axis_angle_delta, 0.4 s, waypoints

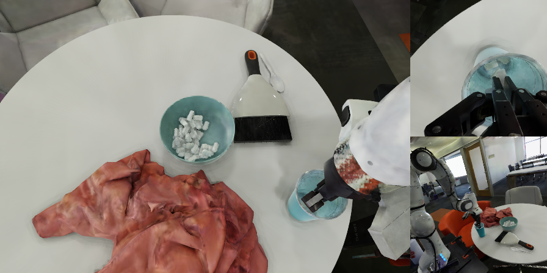R 393 19 99, -2 0 -100, 80 60 -1, 9. Camera 599 162 606, 3 -45 -89, -100 -7 0

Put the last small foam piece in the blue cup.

position: 0.5 -0.1 2.1; rotation: 0.38 -0.92 -0.05 1.1; gripper: 2.4
